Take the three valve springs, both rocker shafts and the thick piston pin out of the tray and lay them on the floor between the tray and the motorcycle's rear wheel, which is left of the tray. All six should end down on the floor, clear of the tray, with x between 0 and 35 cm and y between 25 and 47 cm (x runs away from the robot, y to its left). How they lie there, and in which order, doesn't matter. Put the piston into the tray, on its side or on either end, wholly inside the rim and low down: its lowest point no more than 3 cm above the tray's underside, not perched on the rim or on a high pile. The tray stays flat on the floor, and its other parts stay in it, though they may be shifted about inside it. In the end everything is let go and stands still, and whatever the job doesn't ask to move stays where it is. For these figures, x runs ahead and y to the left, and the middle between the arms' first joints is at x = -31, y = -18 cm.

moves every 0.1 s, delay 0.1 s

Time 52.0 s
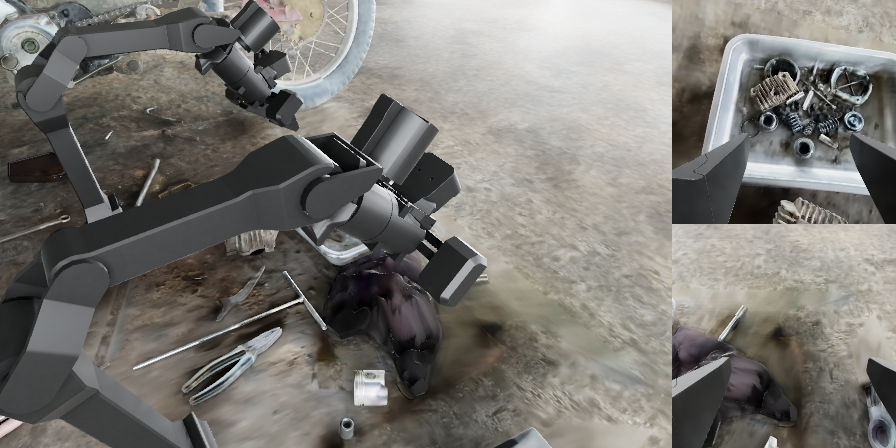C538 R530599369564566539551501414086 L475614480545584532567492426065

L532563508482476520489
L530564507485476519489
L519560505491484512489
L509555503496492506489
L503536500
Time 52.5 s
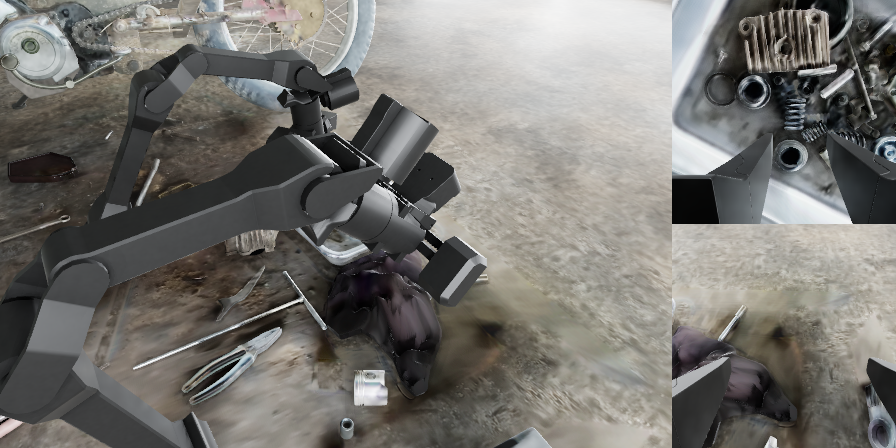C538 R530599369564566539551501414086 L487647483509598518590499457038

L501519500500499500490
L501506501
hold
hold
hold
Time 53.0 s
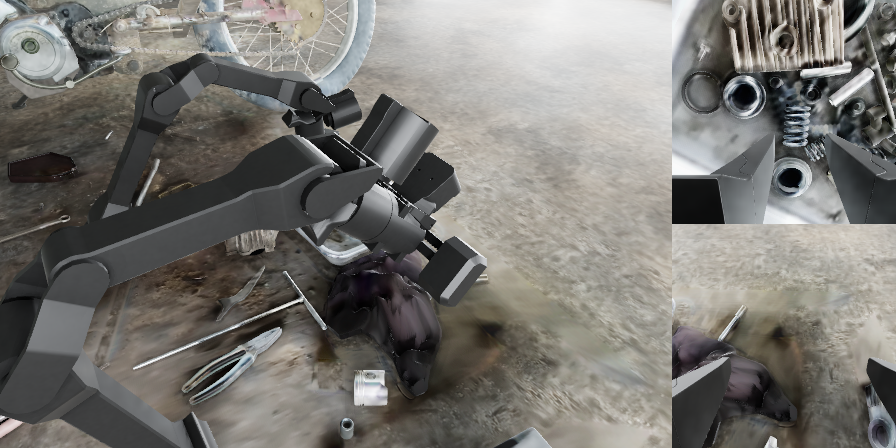C538 R530599369564566539551501414086 L488655484508598518591500458032

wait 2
L500504499500502500500
L499508500501505500500
L499515500500505501500
L500518500500505501500
L501519502
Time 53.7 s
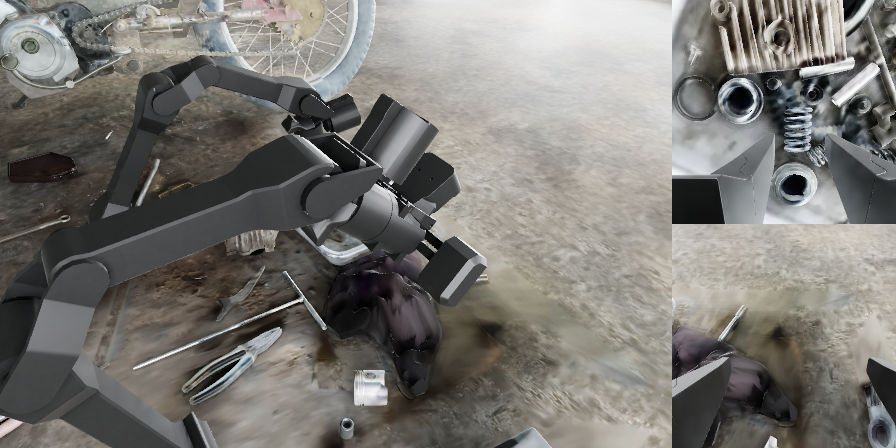C538 R530599369564566539551501414086 L488658484509598518588501453032

L501518502
L501512502
L500508501
L500504500500500500494
L501503499500500500494
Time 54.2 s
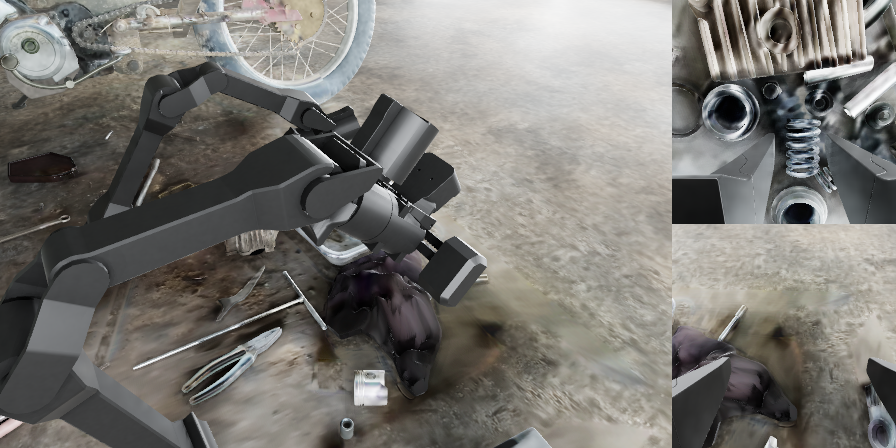C538 R530599369564566539551501414086 L488665485509598518588501452030

L499501500500500500489
L499500499499500500489
L500496499500500500489
L501491500500500500490
L500483500500500500490
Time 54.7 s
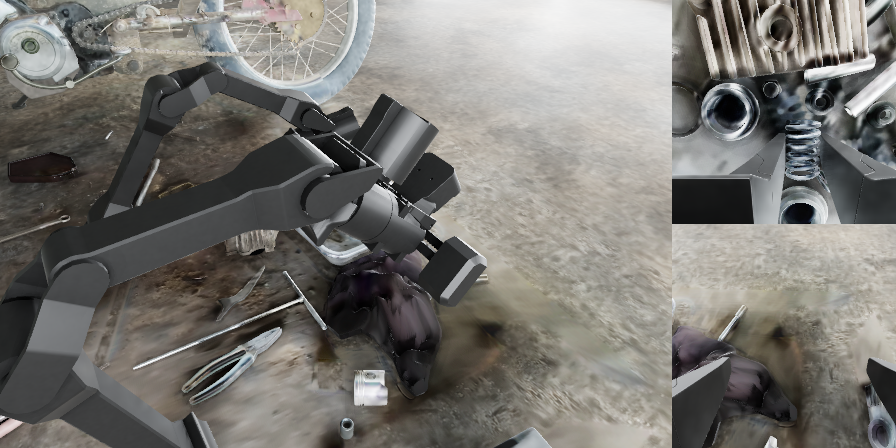C538 R530599369564566539551501414086 L488664485509598517588501452018

L500477500500500500494
L501477500500500499494
L500483500500500500494
L500491500500500500504
L500497500
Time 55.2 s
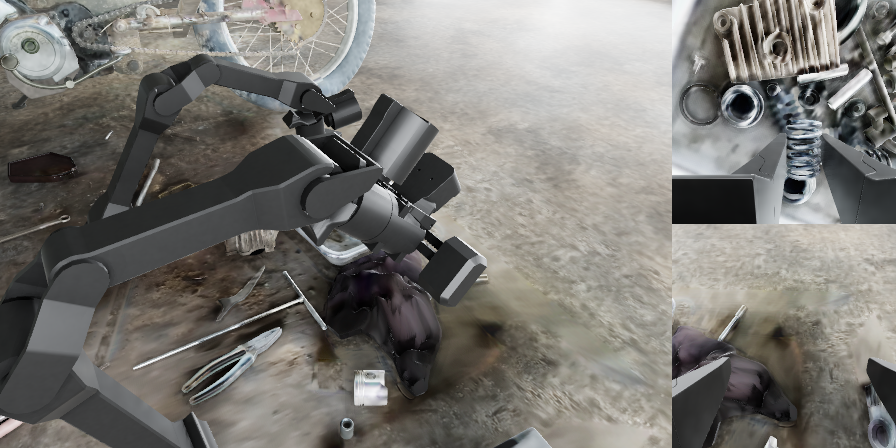C538 R530599369564566539551501414086 L488655485509598518588501452017

hold
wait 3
L497490505500498500500
L495479511500497500500
L486474533500491500500
L476476551500486500500
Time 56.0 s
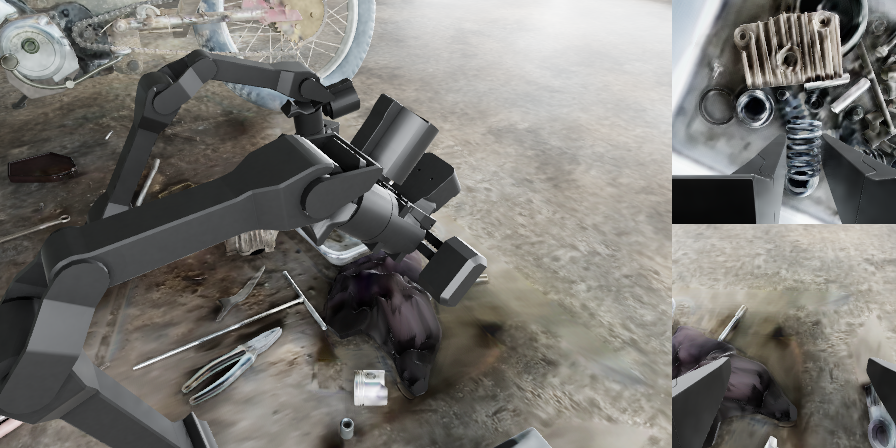C538 R530599369564566539551501414086 L487650488508598518589501455018

L469487565500482500500
L467497568500482500500
L467508570500482500500
L467514570500483500500
L471524562500485499500
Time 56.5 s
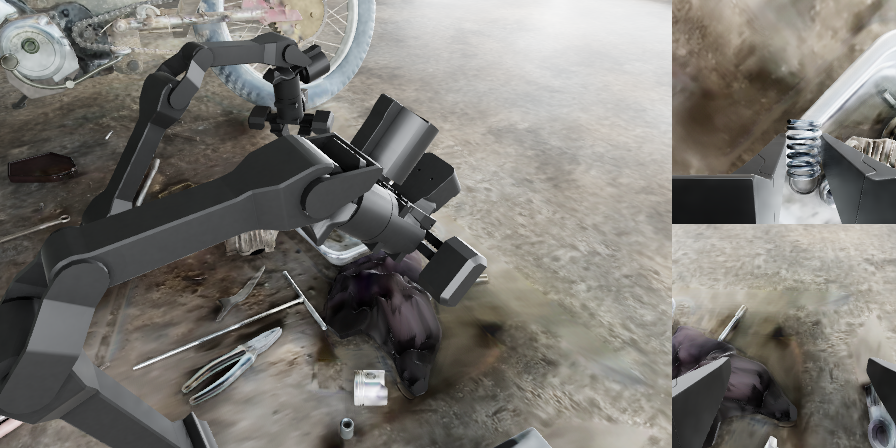C538 R530599369564566539551501414086 L471647521503598520599500484018

L474532555501488499500
L485537532500494500500
L494537515499497501500
L499527503
L500516501
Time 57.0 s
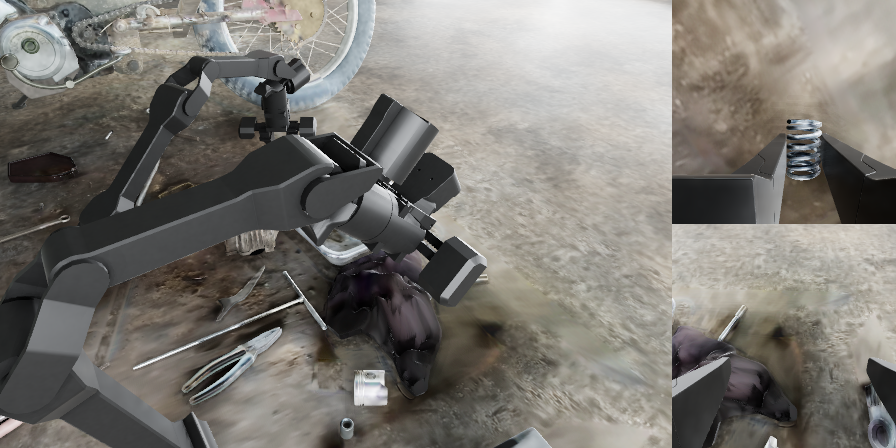C538 R530599369564566539551501414086 L462663539499598519600501498018

L500507500500500499514
L500502501500500499512
L500501500500500500507
hold
hold
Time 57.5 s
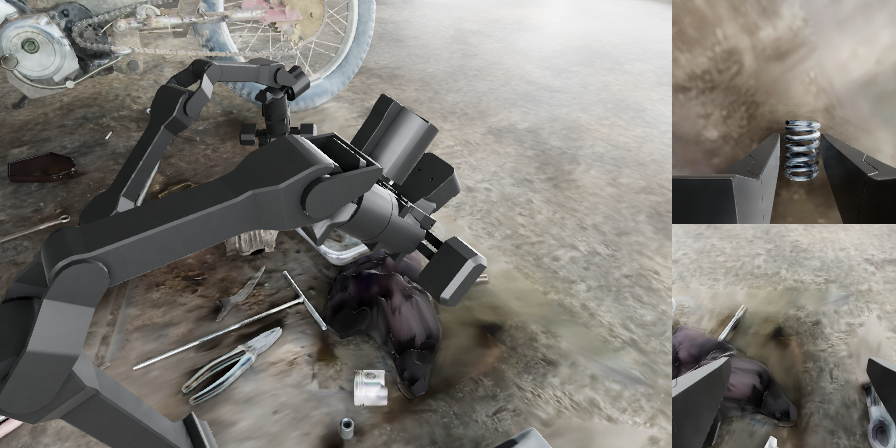C538 R530599369564566539551501414086 L462666539500598519600500498027

hold
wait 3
L502486496
L503473492
L510456476500497499494
L515447458499494500494
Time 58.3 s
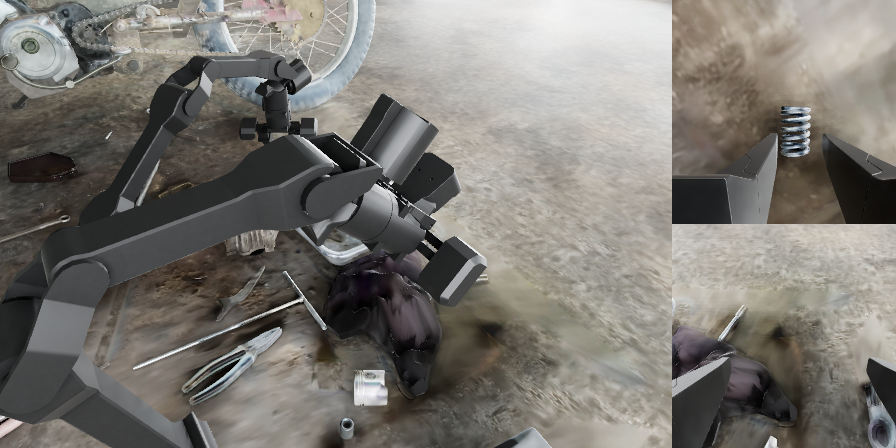C538 R530599369564566539551501414086 L463659537500598519600501499027

L524460441499493499500
L528479431499493499500
L529494427499493499500
L529499426499493500500
L528499426500494500500
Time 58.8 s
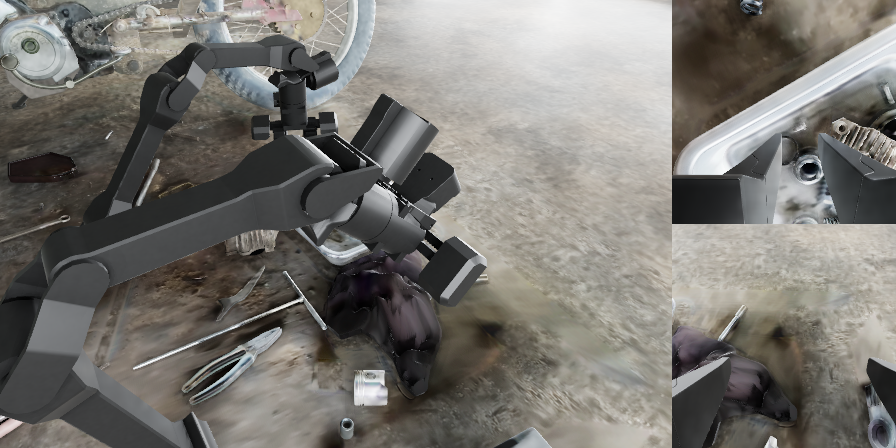C538 R530599369564566539551501414086 L476645505498598517599500510023

L529500426500495500500
L527500429500496500500
L526500432500496499500
L519511451
L513522467
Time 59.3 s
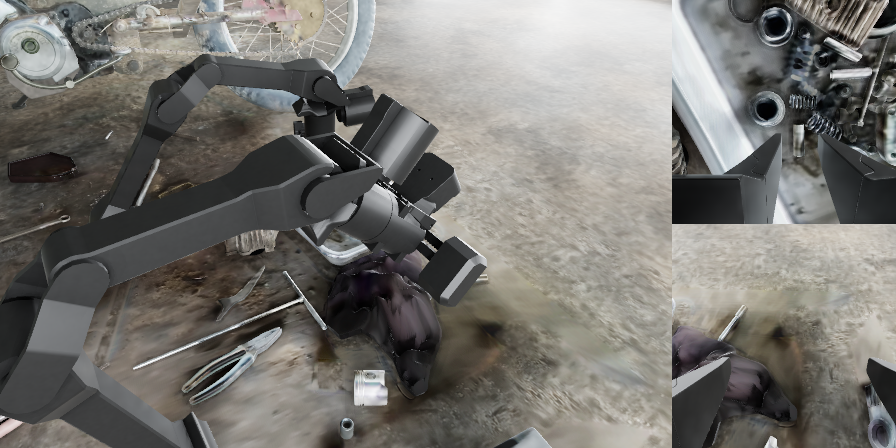C538 R530599369564566539551501414086 L489646470497598518598499518023

L505525485501499501500
L503521494
L501511500
L500504501
hold
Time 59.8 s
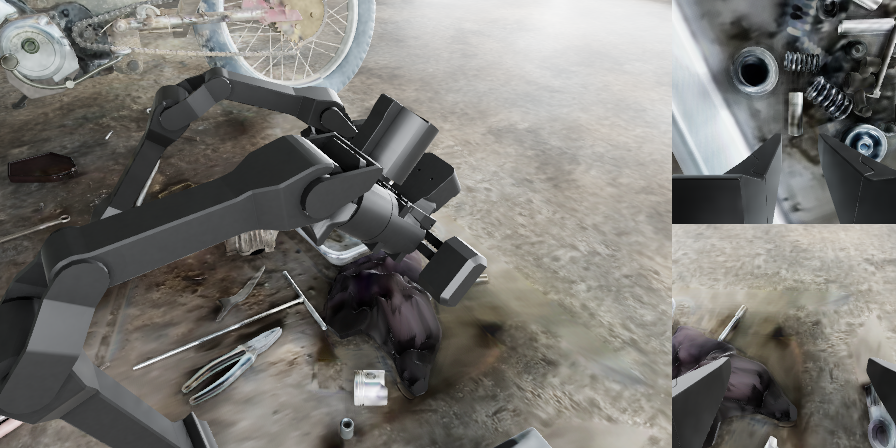C538 R530599369564566539551501414086 L492655464496598518598500520023

hold
hold
L500503502
L501508501500502499500
L501515502
L500519503500502500500
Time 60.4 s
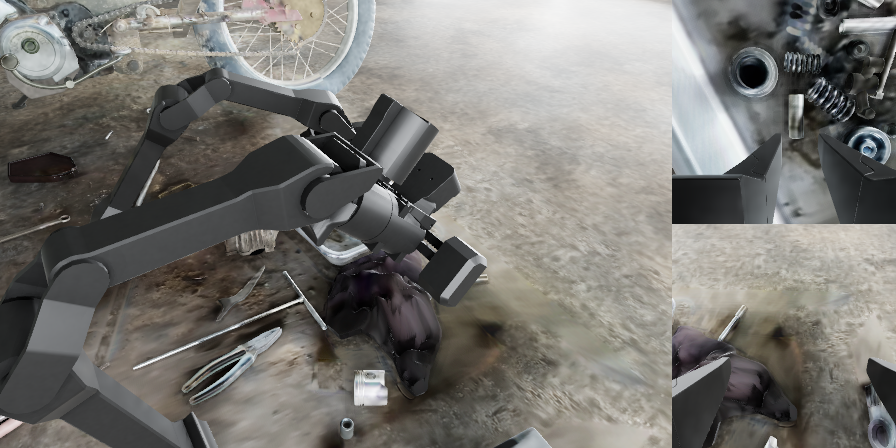C538 R530599369564566539551501414086 L492657464497598519598499518023

L500519504
L500518504
L500513502
L500508501
L500504500500499500494
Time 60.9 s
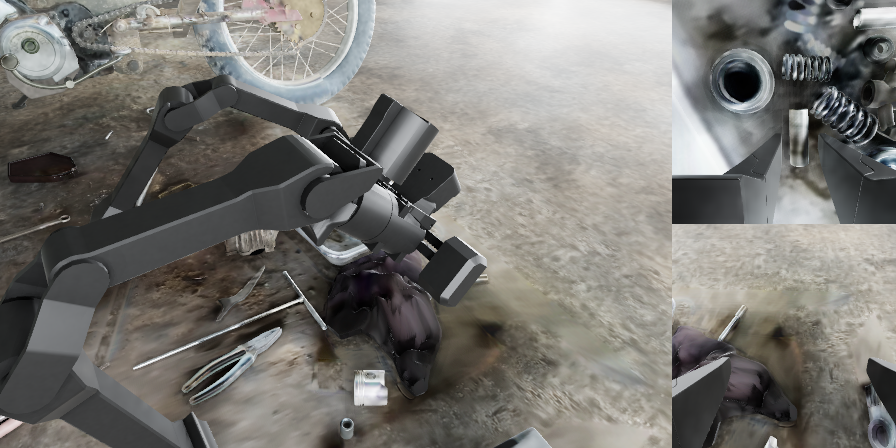C538 R530599369564566539551501414086 L491665466497598519598499517023

L500503500500499500494
L500501501500499500490
L500500500500500500492
L500495500500500500494
L500491500500500500494
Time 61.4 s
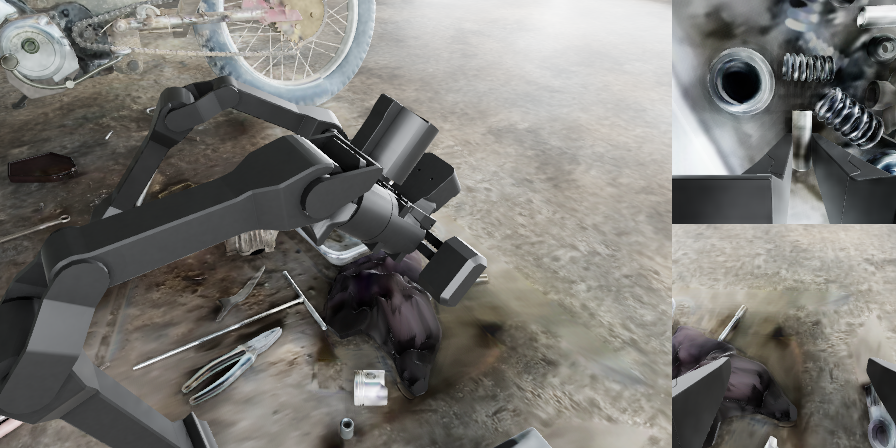C538 R530599369564566539551501414086 L491665466497598519598499518010

L501482500500500500495
L501476500500500500495
L501477500500500500504
L500482500
L500491500
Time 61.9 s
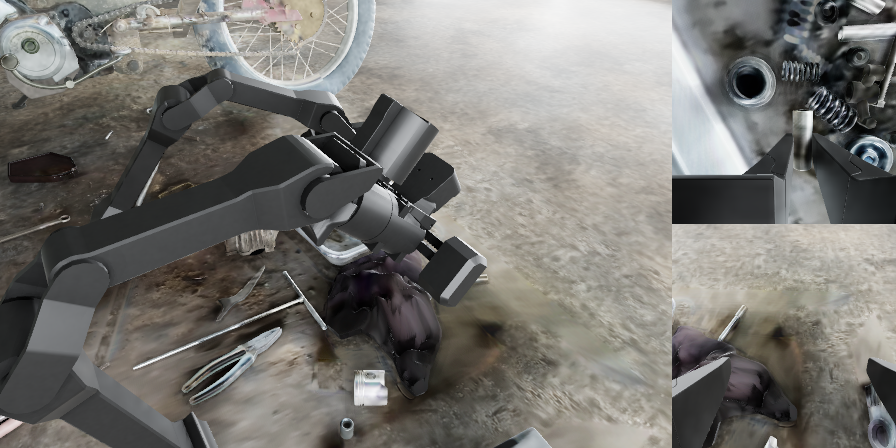C538 R530599369564566539551501414086 L492657466497598519598500518009

L500497500
hold
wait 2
L498491503
L496481507500501500500
L489474521500503499500
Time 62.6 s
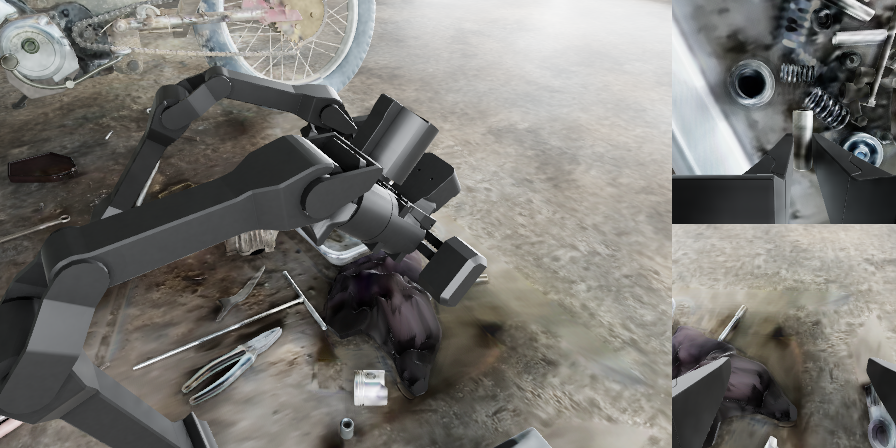C538 R530599369564566539551501414086 L492653467497598519598500518009

L479474534500506500500
L469485550499507500500
L463494558499508500500
L460500563500509500500
L461500563501509500500
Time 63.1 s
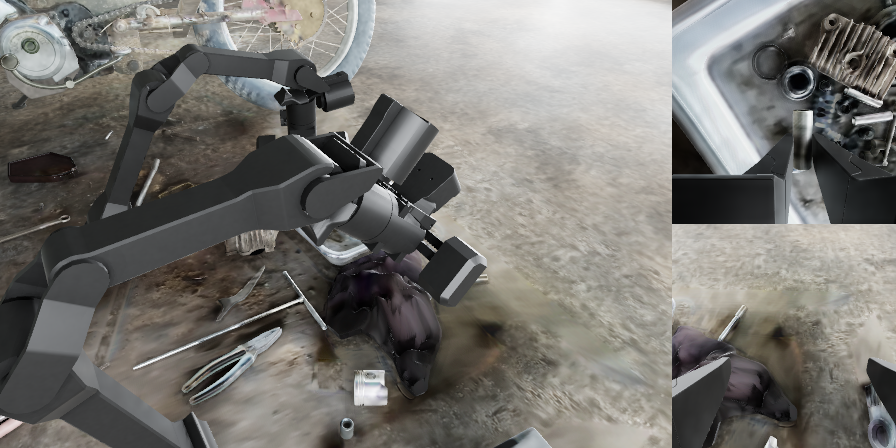C538 R530599369564566539551501414086 L478645488499599517600500508009

L461500563501509500500
L461501563501510500500
L462510562502510500500
L463519559502510501500
L472528545502508501500
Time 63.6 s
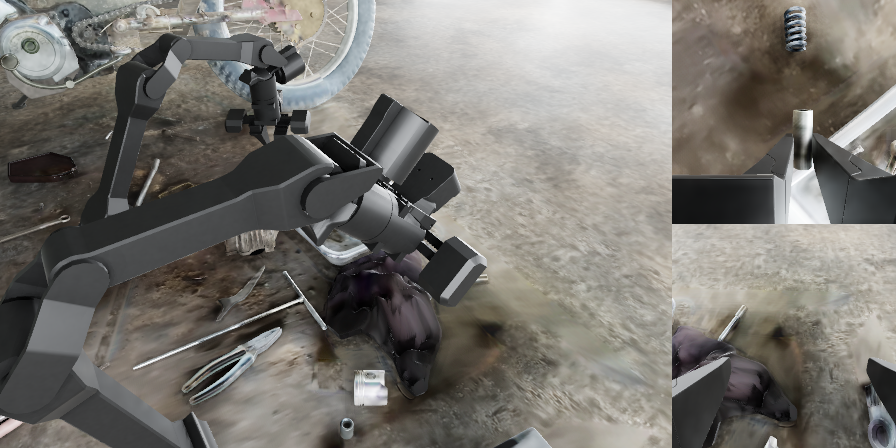C538 R530599369564566539551501414086 L458648520502598519600500491009

L479532534501507500500
L490535517501504500500
L495534508
L499524501
L501513500
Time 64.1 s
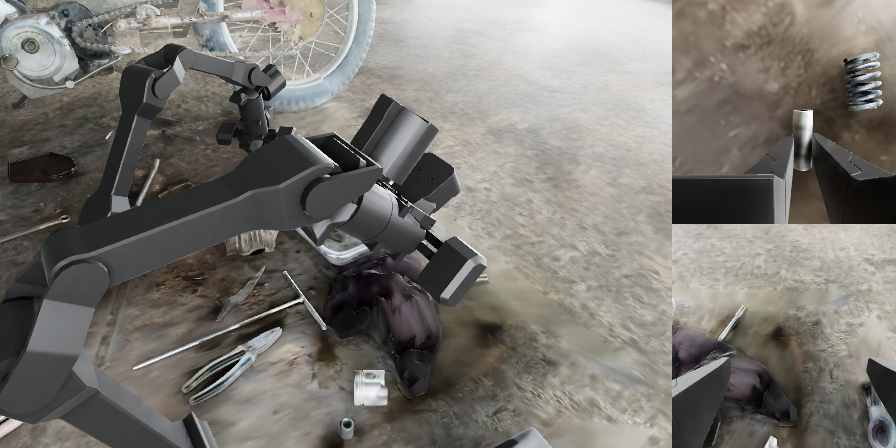C538 R530599369564566539551501414086 L450664531503598520599500483009

L500505500500500500514
L500503500500500500512
L500501500500500500507
L499500500500500500495
hold
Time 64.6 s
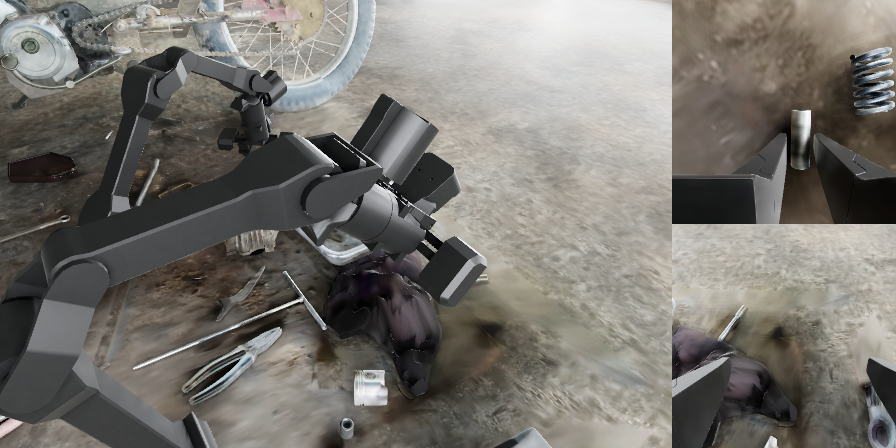C538 R530599369564566539551501414086 L451666531503598520599500483018

hold
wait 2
L502488497500503500500
L504477494500505501500
L515461481499517501510
L524450468499528501510
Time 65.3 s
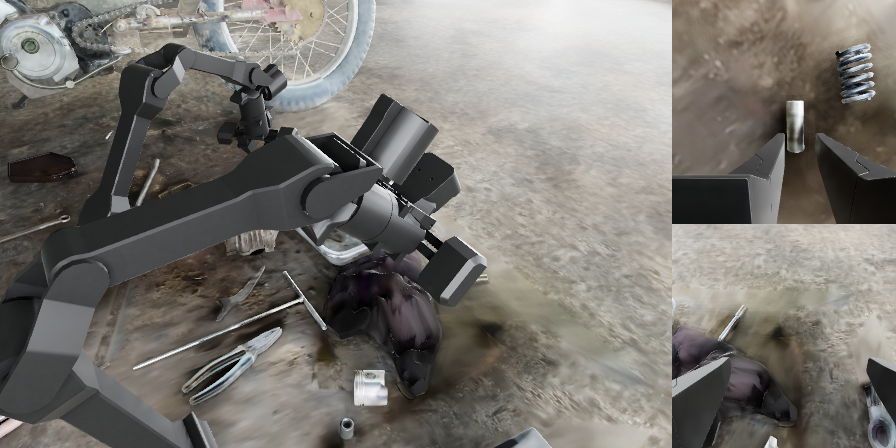C538 R530599369564566539551501414086 L452660529503598519597501478022

L535457453499542502505
L541471445499549502500
L543488442500553501500
L543496441500554500500
L542500441501553500500
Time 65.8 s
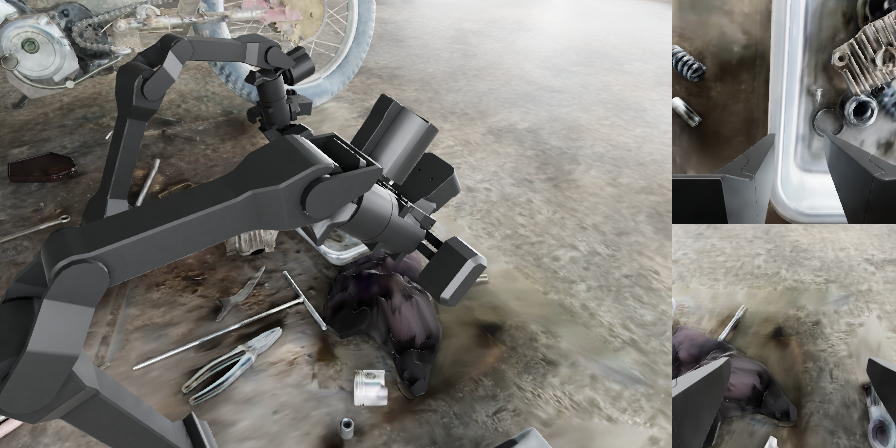C538 R530599369564566539551501414086 L471645504513599510554502416030

L543500441501553500500
L541501444501551499500
L539502447501548499500
L528512462501535499500
L520520474500523499500
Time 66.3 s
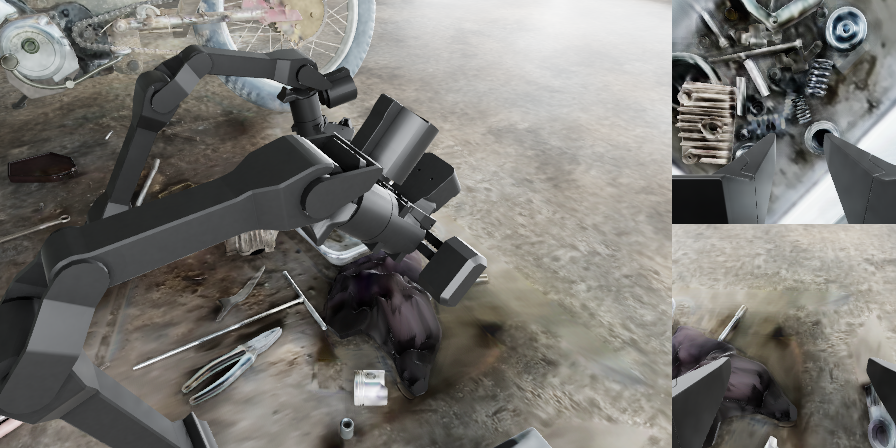C538 R530599369564566539551501414086 L492646476518598497470502405030

L509523489500510500500
L503518496500504500500
L500509499
L500503500
hold
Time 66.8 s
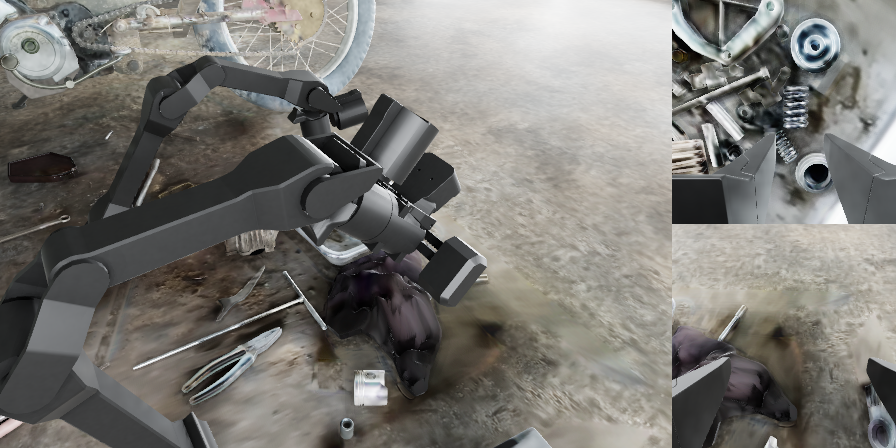C538 R530599369564566539551501414086 L495654471518598494457502410030

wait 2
L501505500
L502509499500501499500
L503515499
L503519499500502500500
L503520499
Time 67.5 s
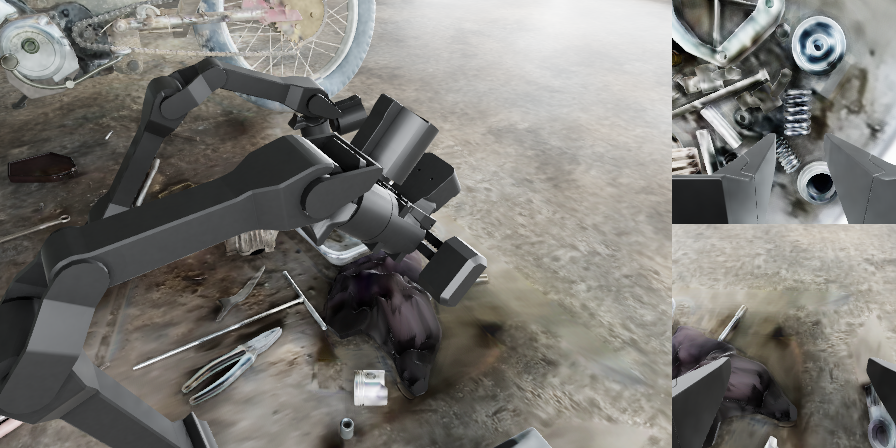C538 R530599369564566539551501414086 L496658471518598494456503410030

L503519499
L502513500
L501508499
L501504499500501500494
L500503500500500500494
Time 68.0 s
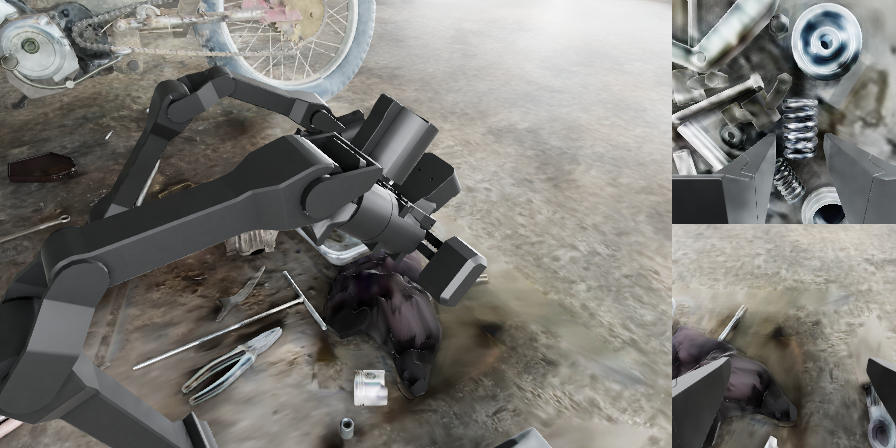C538 R530599369564566539551501414086 L497665471518598493454502411028

L500501500500500500489
L500500500500500500489
L500495501500500500489
L500491500500500500490
L500482499500500500491
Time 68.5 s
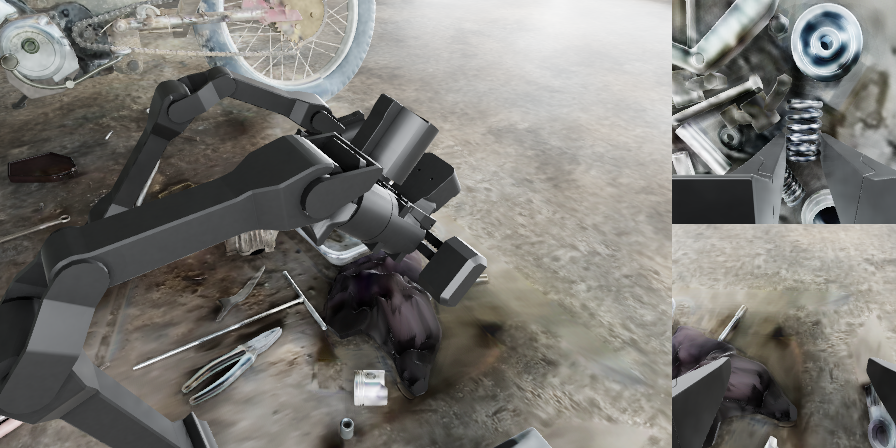C538 R530599369564566539551501414086 L497664471518598493454502411018

L501476500500500500491
L500478501500500500494
L500482500500500500504
L500492500
L500497500
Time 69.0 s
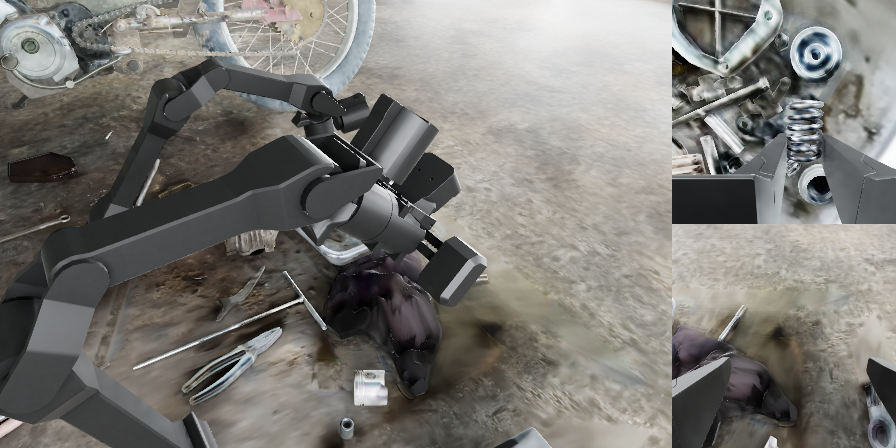C538 R530599369564566539551501414086 L497655471518598493454502411017

hold
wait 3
L498490502
L497481504500499500500
L488475517500495500500
L480475528500491499500
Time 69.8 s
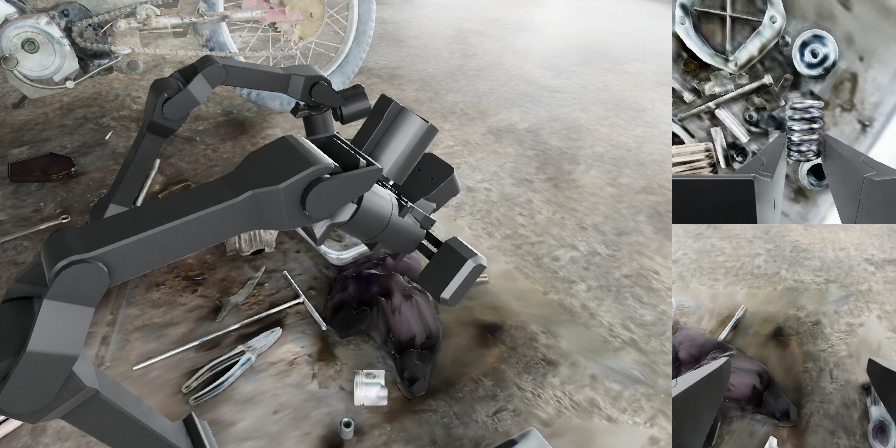C538 R530599369564566539551501414086 L496650472518598493456502410017

L468486544500487499500
L460495553500484500500
L455501559500481501500
L454500560500481500500
L454499561500481500500
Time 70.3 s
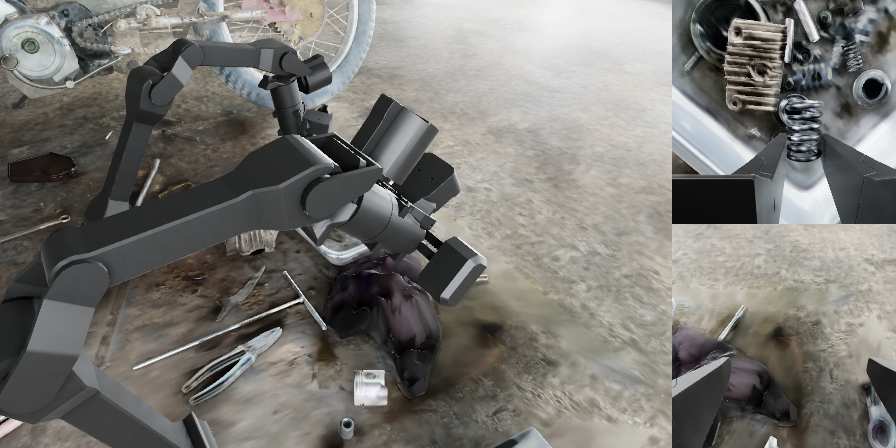C538 R530599369564566539551501414086 L478645497519598498480502402017

L454499562500481500500
L454500562500481500500
L454500561501481500500
L456509558500483500500
L460517554500485500500
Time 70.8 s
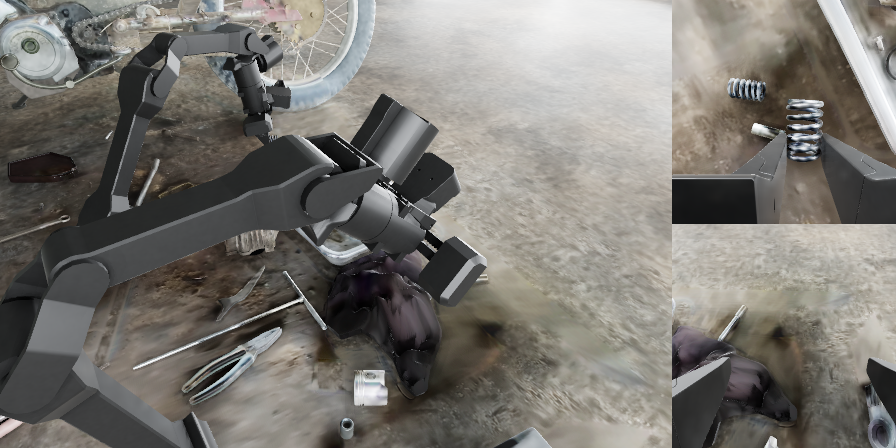C538 R530599369564566539551501414086 L454646528519598505513502401017

L469527540500489500500
L479532528500493500500
L490534514500497500500
L496535506
L499524501
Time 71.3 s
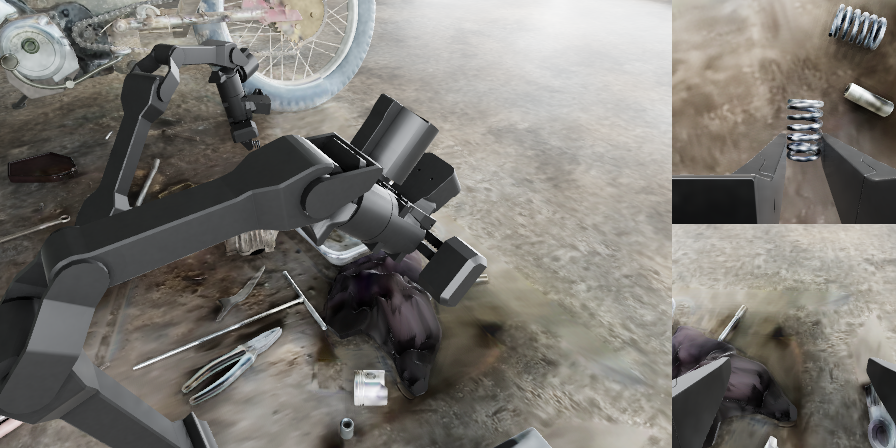C538 R530599369564566539551501414086 L442661543518598507528502404017

L500515501
L501505501500500500515
L500503500500499500515
L500501500500500500510
hold
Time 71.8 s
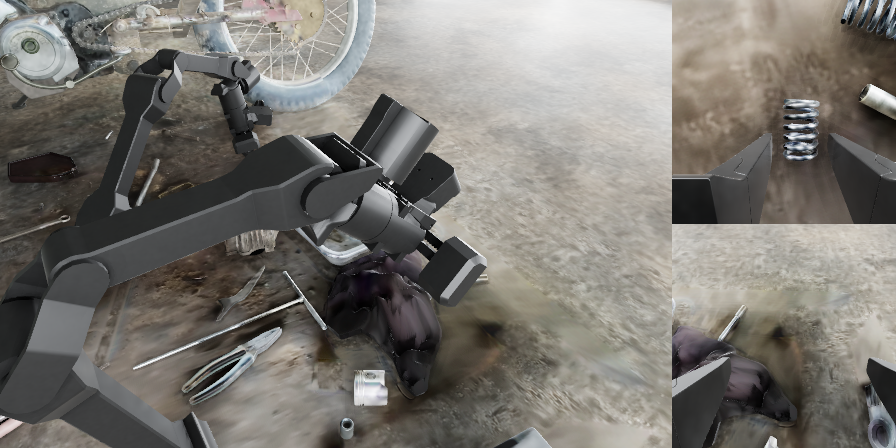C538 R530599369564566539551501414086 L442666543518598507527502404033

hold
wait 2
L502486497
L504473493
L516455479501500500494
L526445465501501500494
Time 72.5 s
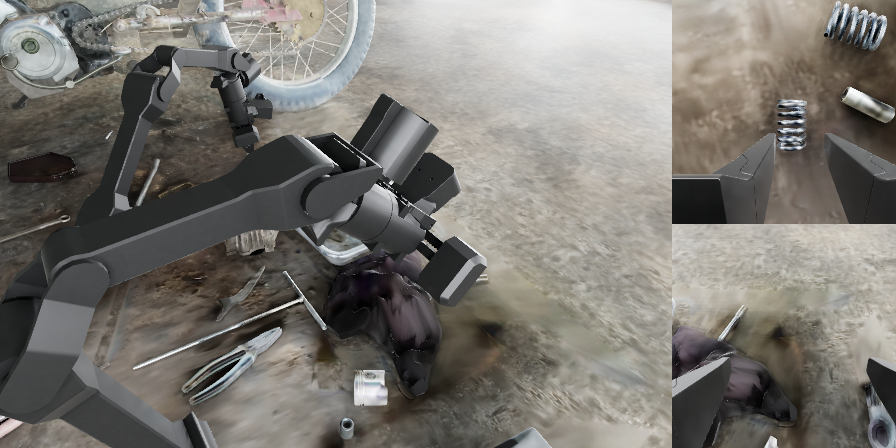C538 R530599369564566539551501414086 L444659541517598507527502404030

L537461448500503500500
L543480439499504499500
L546496434499505500500
L546499433500506500500
L545499434500506500500
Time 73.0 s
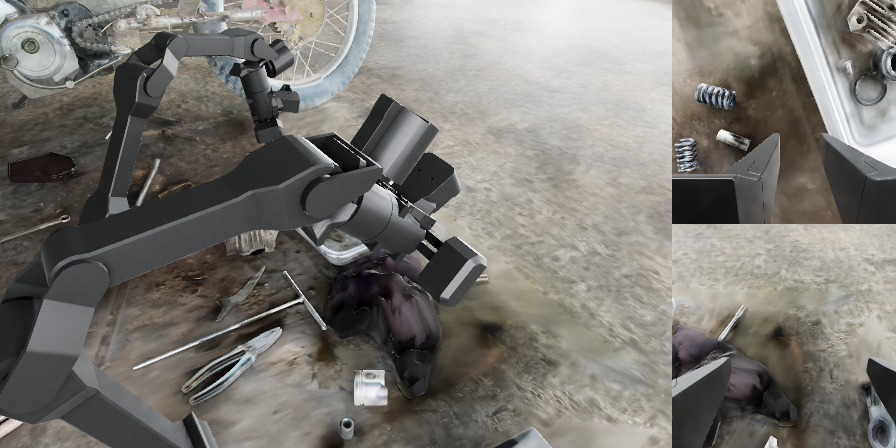C538 R530599369564566539551501414086 L464645513518598505521501402025

L546500434500506499500
L544500437500506499500
L541501440500506499500
L530511456500504500500
L521522471500503500500
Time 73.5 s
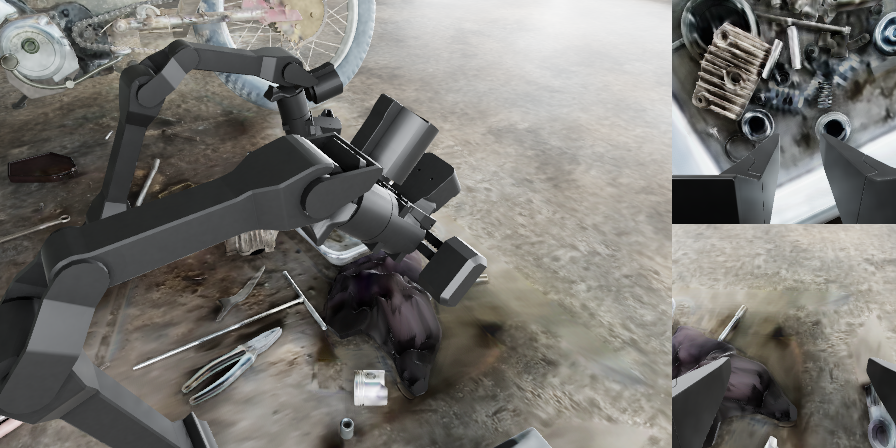C538 R530599369564566539551501414086 L486646481520598504510502401025

L509524487
L503521495
L501511499
L501504500
hold
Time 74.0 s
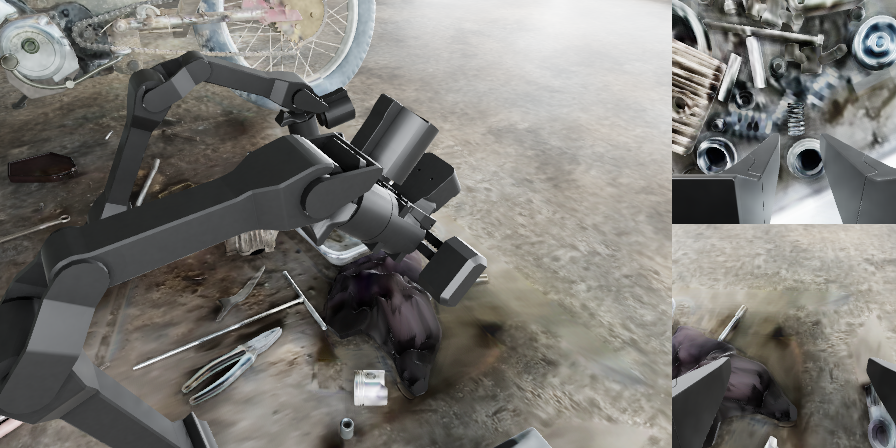C538 R530599369564566539551501414086 L490654476520598503509502400025

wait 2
L501504501
L501508501
L502515501500499500500
L504519500
L503520500
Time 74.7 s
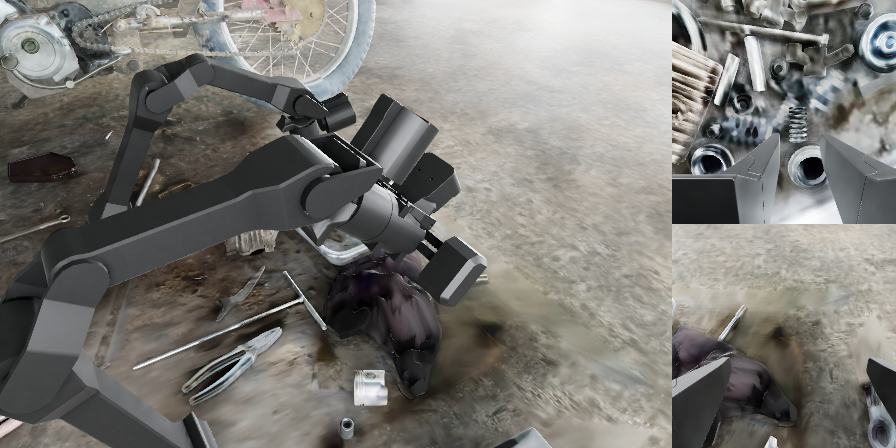C538 R530599369564566539551501414086 L491658476520598504509502400025

L503518500
L502512500
L502508500
L500504500500500500494
L500502499500500500494
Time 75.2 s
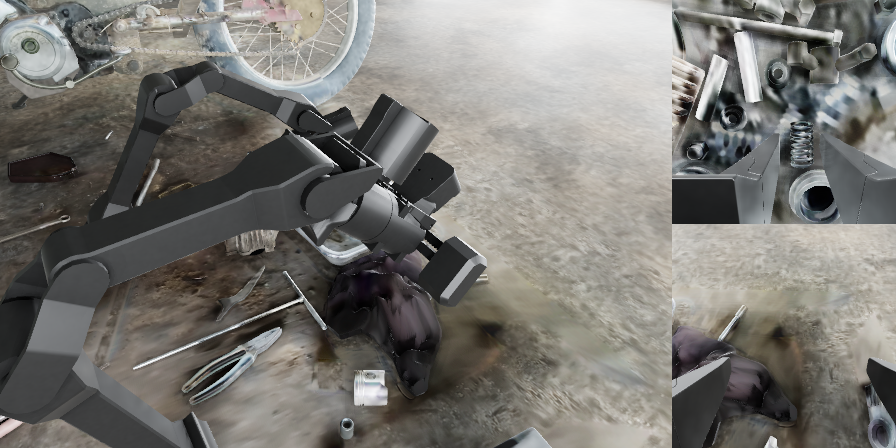C538 R530599369564566539551501414086 L492665477520598504510502400023

L500501499500500500489
L500500499500500500490
L499495500500500501492
L500491500500500500493
L500483501500500500494
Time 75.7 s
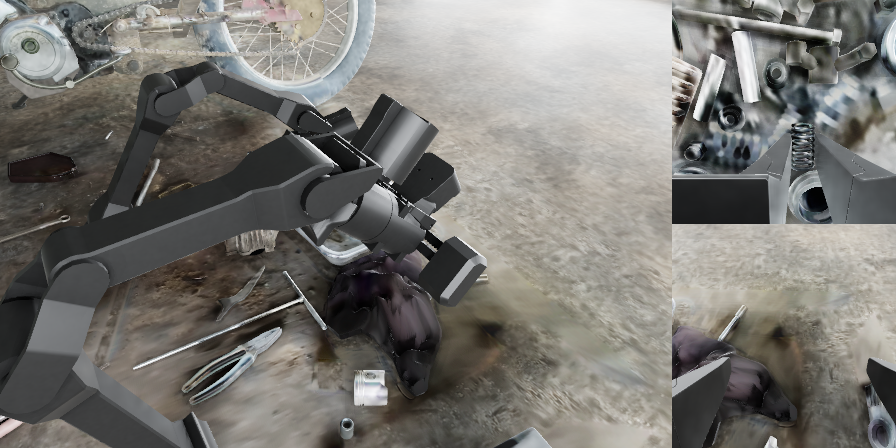C538 R530599369564566539551501414086 L492664476519598504510502400012

L500477500500500500495
L500477500500500500495
L500482499500500500504
L500491500
L500497500
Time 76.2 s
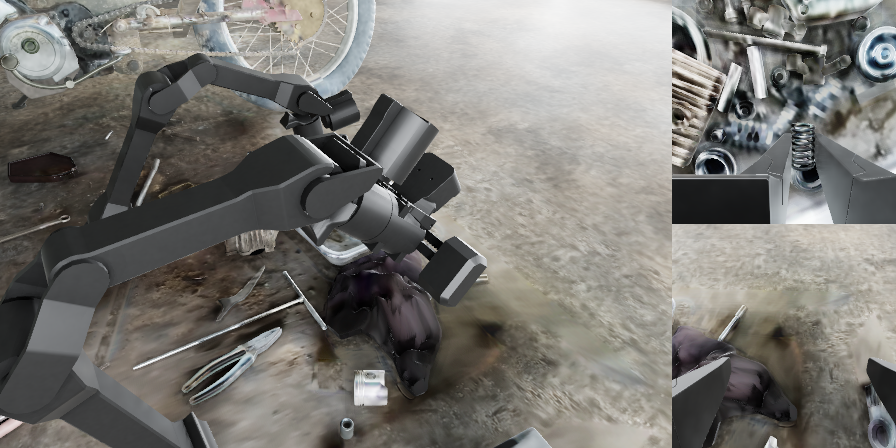C538 R530599369564566539551501414086 L492655476519598504510502400011

hold
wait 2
L496491504500499500500
L493479507500498500500
L478474521500493500500
L465476533500488500500
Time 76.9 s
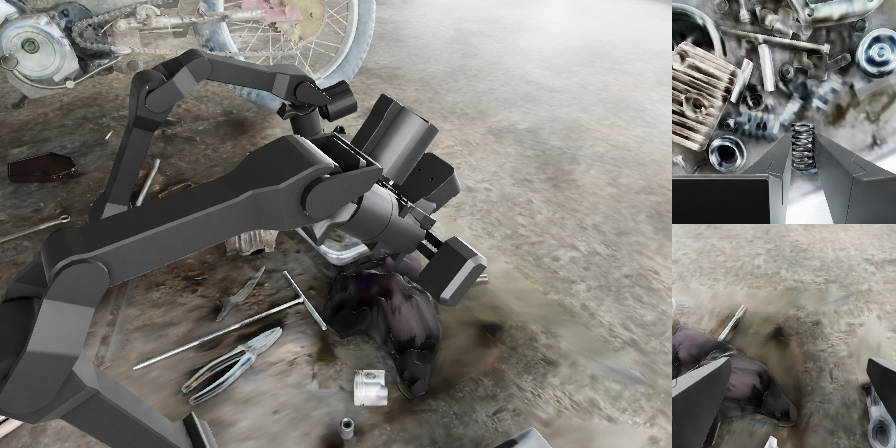C538 R530599369564566539551501414086 L490650479519598504512502401011

L452487545500483500500
L446495550500481500500
L442501552500479500500
L443500553500479500500
L444508552500479500500
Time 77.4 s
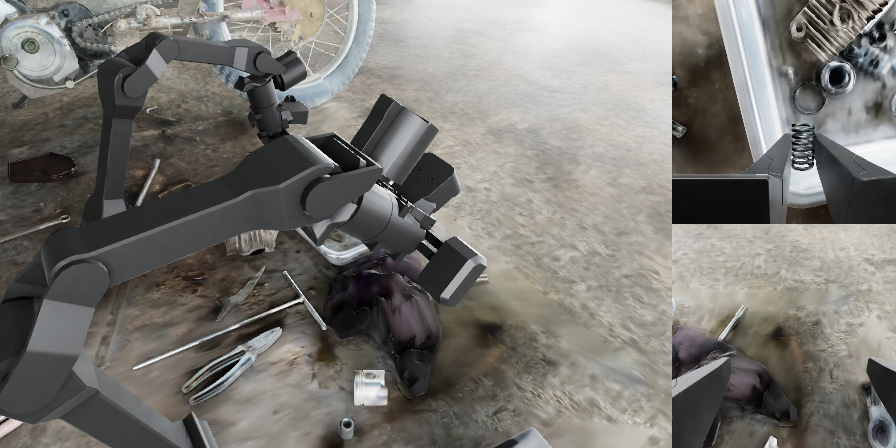C538 R530599369564566539551501414086 L464645503517598510543502410011

L445516552500479500500
L453527543500483500500
L463534534500487500500
L481536518500493499500
L491536508500497500500
